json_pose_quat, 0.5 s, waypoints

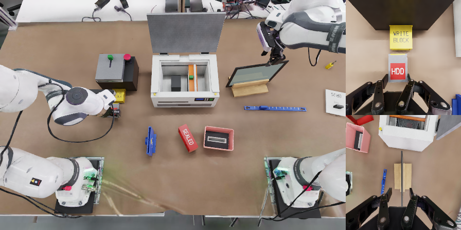R 490 -382 244, -3 -1 -100, 99 14 -3, 55. L 294 384 36, 13 0 -99, -3 -100 -1, 56. Camera -14 35 938, 32 2 -95, 0 -100 -2
{"right": {"position": [0.490, -0.382, 0.244], "rotation": [0.008, -0.656, -0.754, 0.011], "gripper": 0.055}, "left": {"position": [0.294, 0.384, 0.036], "rotation": [0.002, -0.998, 0.015, -0.067], "gripper": 0.056}}

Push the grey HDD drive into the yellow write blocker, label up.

{"left": {"position": [0.302, 0.375, 0.024], "rotation": [-0.003, -0.998, 0.014, -0.066], "gripper": 0.015}}
